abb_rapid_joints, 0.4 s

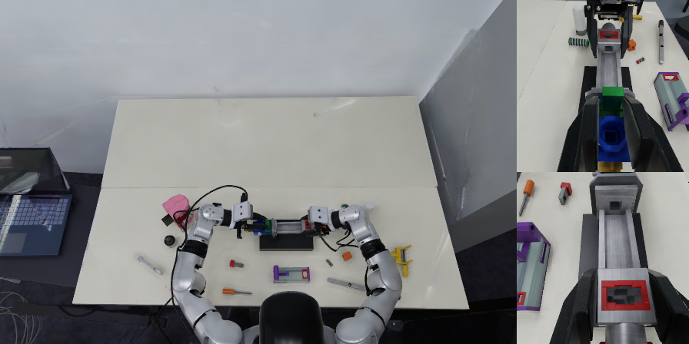R joints -57 -46 42 29 30 9 73, 329 -72 100, 1 81 -59, 100 -2 -1, 35. L joints -63 47 -47 34 -45 3 -74, 332 47 137, -3 -92 -39, -100 2 2, 17. Camera -9 57 1138, 45 0 -89, -2 -100 -1
T_ROB_R: MoveAbsJ [-56.8,-46.0,41.6,28.6,30.3,9.2,72.9], vmax, fine, tool0;
T_ROB_R: g_MoveTo 34.6;
T_ROB_L: MoveAbsJ [-62.6,46.8,-46.9,33.8,-44.5,2.7,-74.3], vmax, fine, tool0;
T_ROB_L: g_MoveTo 17.1;

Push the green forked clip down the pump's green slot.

T_ROB_R: MoveAbsJ [-56.7,-46.0,41.5,28.3,30.4,9.4,72.8], vmax, fine, tool0;
T_ROB_R: g_MoveTo 49.1;
T_ROB_L: MoveAbsJ [-62.6,46.6,-46.7,34.4,-44.8,2.1,-74.6], vmax, fine, tool0;
T_ROB_L: g_MoveTo 30.4;
